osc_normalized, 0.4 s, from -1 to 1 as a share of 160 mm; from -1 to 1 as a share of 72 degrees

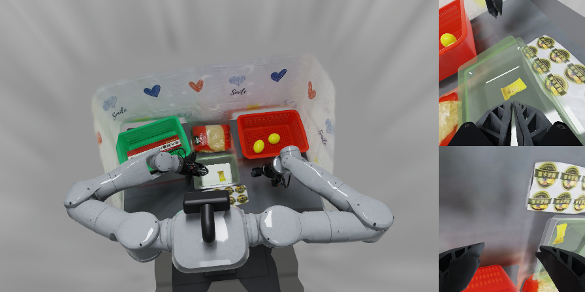R 298 -232 97, 16 37 -92, -17 92 34, 66. L 320 20 105, 3 -71 -70, -91 27 -31, 0. Camera -109 -36 1195, 46 -1 -89, -7 -100 -2

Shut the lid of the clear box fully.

[0.003, 0.001, 0.002, 0.000, 0.000, 0.000, -0.69, -0.011, -0.003, -0.051, 0.004, 0.006, 0.003, 1.00]
